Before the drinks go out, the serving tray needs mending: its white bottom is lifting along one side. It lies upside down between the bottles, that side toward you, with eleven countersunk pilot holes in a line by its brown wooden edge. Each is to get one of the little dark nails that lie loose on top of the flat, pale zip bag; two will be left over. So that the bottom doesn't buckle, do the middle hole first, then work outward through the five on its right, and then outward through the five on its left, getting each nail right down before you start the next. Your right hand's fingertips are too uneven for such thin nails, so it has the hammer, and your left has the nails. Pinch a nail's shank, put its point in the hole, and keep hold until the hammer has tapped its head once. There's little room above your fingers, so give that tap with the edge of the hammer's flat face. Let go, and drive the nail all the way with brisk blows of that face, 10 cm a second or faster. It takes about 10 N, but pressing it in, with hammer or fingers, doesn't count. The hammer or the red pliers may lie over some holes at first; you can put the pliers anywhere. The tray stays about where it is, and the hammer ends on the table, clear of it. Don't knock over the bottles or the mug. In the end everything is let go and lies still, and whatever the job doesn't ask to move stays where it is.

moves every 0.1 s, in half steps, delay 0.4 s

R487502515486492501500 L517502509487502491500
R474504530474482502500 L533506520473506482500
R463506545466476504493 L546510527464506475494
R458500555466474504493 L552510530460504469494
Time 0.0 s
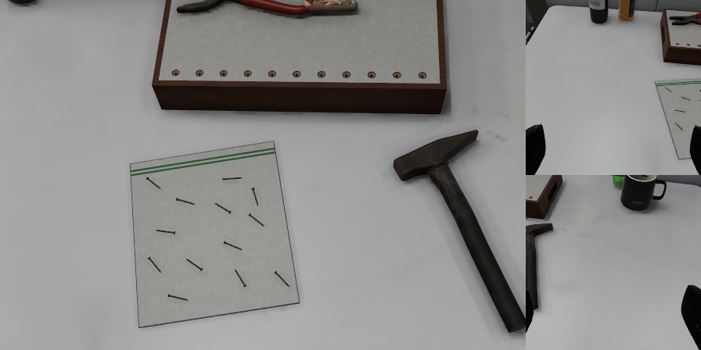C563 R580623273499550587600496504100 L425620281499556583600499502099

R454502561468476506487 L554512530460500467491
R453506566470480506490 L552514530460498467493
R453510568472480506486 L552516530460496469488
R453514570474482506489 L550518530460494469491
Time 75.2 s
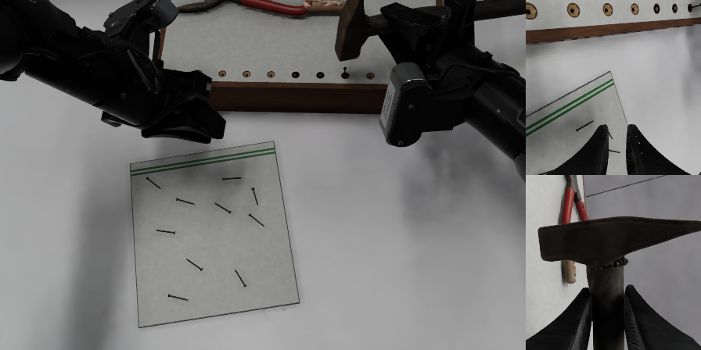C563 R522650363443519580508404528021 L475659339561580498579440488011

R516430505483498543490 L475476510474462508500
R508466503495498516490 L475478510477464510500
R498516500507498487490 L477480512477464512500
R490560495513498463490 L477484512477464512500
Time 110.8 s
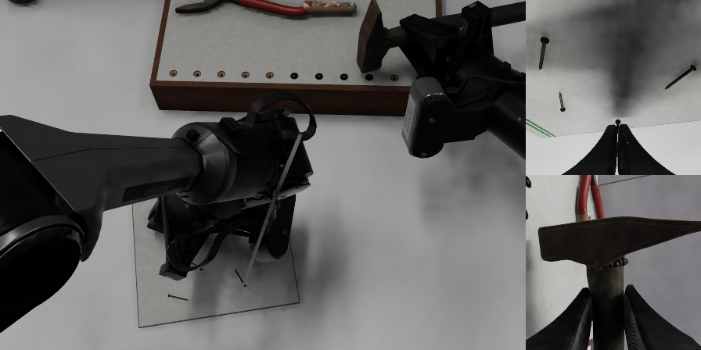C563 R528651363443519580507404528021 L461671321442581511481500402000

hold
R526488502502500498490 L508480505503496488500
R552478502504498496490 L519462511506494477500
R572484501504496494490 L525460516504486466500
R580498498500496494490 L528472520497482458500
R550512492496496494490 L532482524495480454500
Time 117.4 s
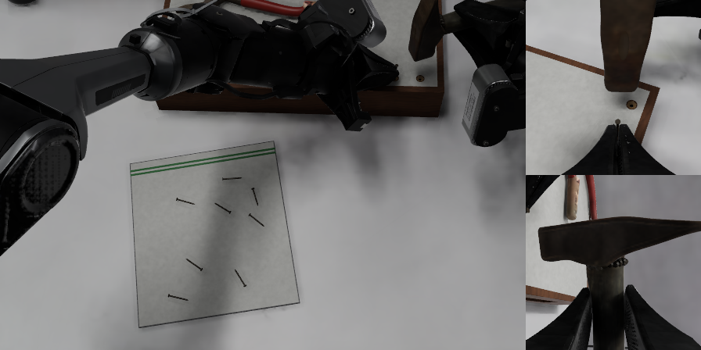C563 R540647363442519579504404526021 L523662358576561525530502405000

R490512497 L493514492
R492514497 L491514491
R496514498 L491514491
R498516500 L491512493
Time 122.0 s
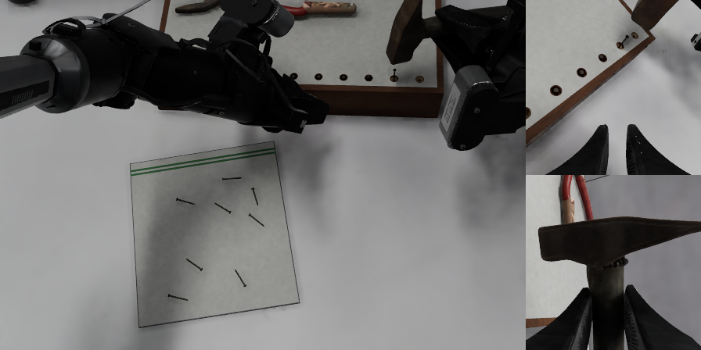C563 R535650362442519579507404528021 L502659345572567514557453433011

R516432501481498543490 L475468490465470490500
R506466502495498516490 L475470492465470492500
R496516500507498485490 L473472492465470492500
R490558497515498463490 L473474494465470492500
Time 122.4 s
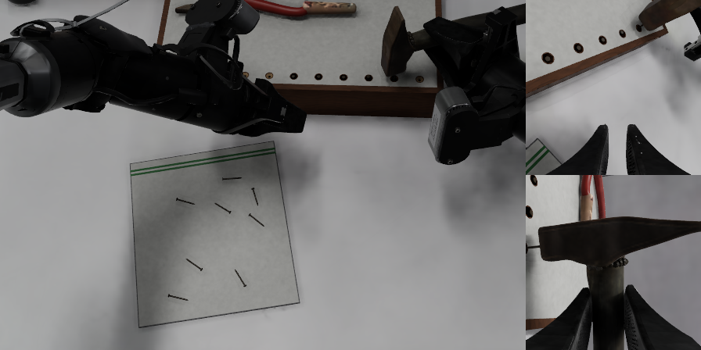C563 R535651362442519580507404528021 L496659341572569511565438456011

R485578493517500455490 L475474492465470492500
R494528496507500483490 L475474494465470492500
R506480502495500512490 L475474494466470494500
R514458501482498533490 L475476494466470494500
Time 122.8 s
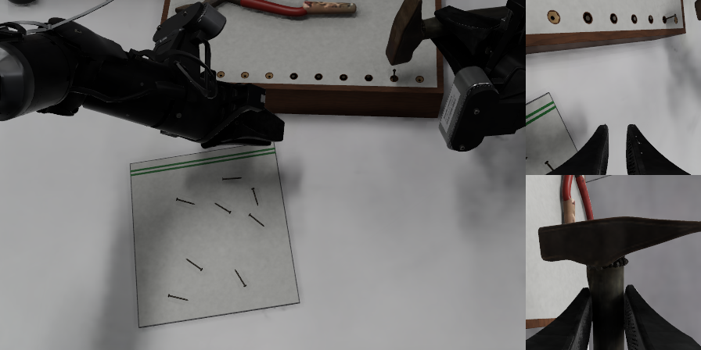C563 R536649362442518579510405529021 L491659338571570507570431480011

R516432503481498543490 L475478494466470494500
R506468502495498516490 L478480496466470496500
R496516498507498485490 L478480498466470496500
R490558497515498463490 L478480498466470496500
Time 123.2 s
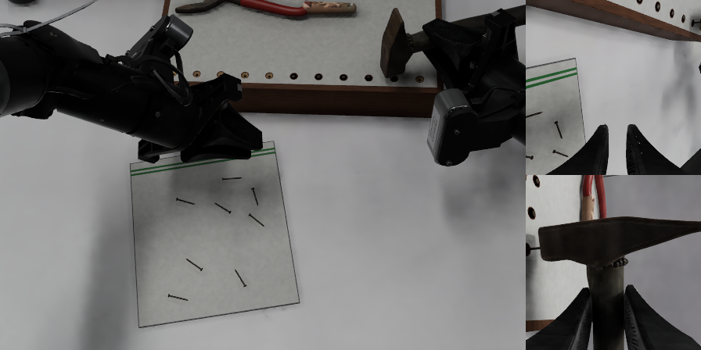C563 R535652362442519579507404528021 L485659334570571503570430511011

R485578493517498455490 L478482498466470496500
R494526496507500483490 L478482498466470498500
R504480502495500512490 L478484500466470498500
R514460501482500531490 L480486499466470500500
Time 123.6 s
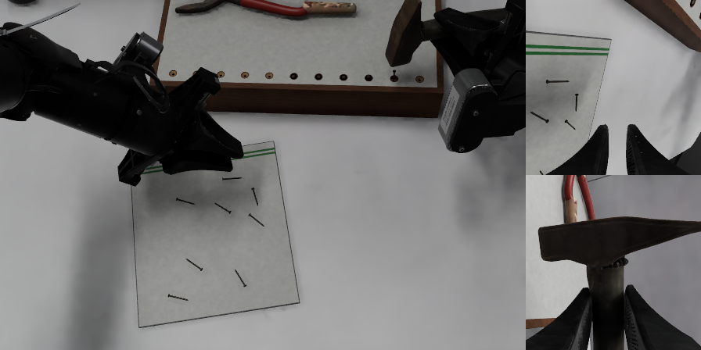C563 R535651362442519579507404528021 L480659332570572498567436538011

R516432503481498543490 L480488499466470500500
R506466502495498516490 L480492501466470500500
R496516498507498485490 L480496501464470501500
R490558497515498463490 L482500501462470501500
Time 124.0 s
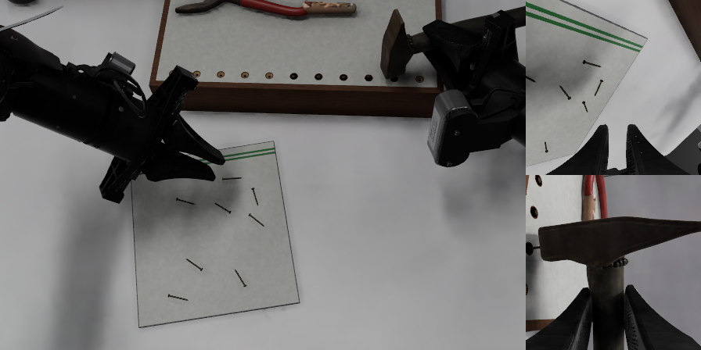C563 R535652362442519580507404528021 L476660329569572494560449562011

R485578491517498455490 L484502503462470503500
R494528496507498483490 L484504507464470503500
R504480502495500512490 L485504511464472505500
R512460501482500533490 L489506513470476502500
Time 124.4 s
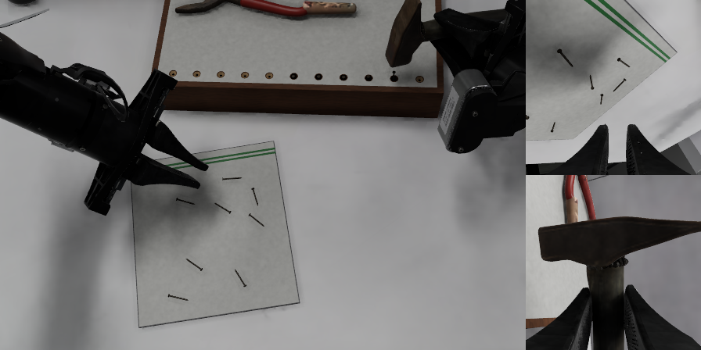C563 R535652362442519579507404528021 L471661327568573489550466580011

R516432503481498543490 L491508515474480502500
R508466501495498516490 L495510514482486499500
R498516500507498485490 L497510516490490499500
R490558497515498463490 L501502516498494496500
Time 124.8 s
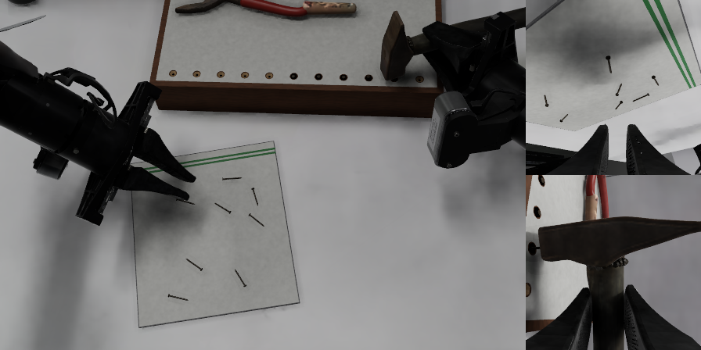C563 R534653362442519580507404528021 L468664325567572482538488592011

R485570493515498459490 L503492518
R487554493512500467490 L505488520
R496522496503500486490 L505486520
R502512498494500496490 L505486520
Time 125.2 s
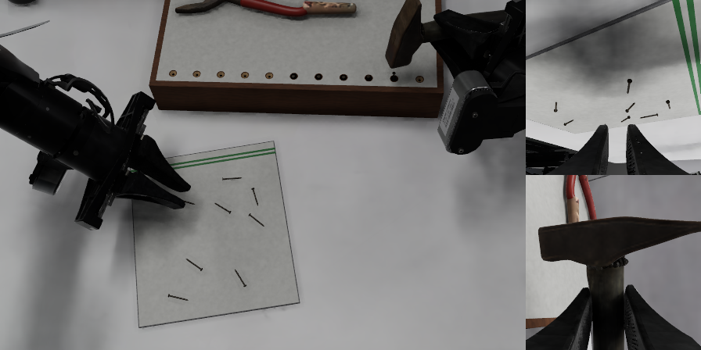C563 R535652362442519579508404528021 L467668324567571479533498594011

R506504500488498505490 L505486520
R506498502488498505490 L505488518
R506492502490498507490 L505492512
R504484504494498506490 L505494508
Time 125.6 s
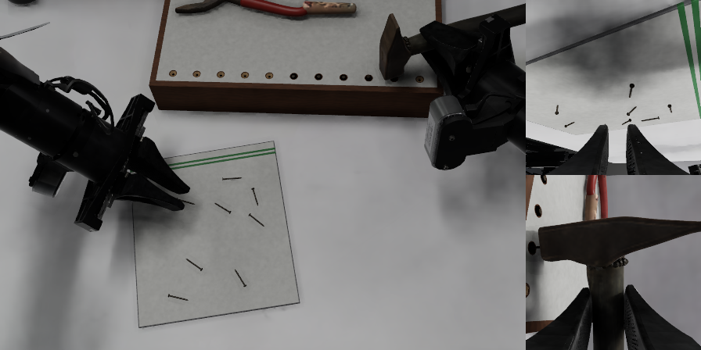C563 R534653362444517581499402520021 L467668325567571479533497594012

R504478506496500506490 L502498504
R505472508498500506490
R503466510501500508490
R503468510503498508490
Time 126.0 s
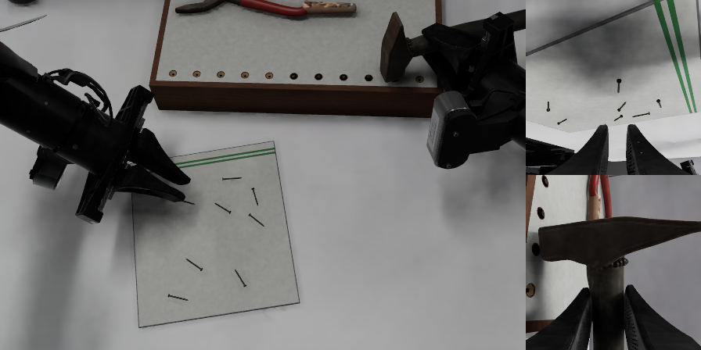C563 R534654361443520580502403526021 L467667327568571480532496595012

R503472508504498506490
R503478508
R502480506
R502480506
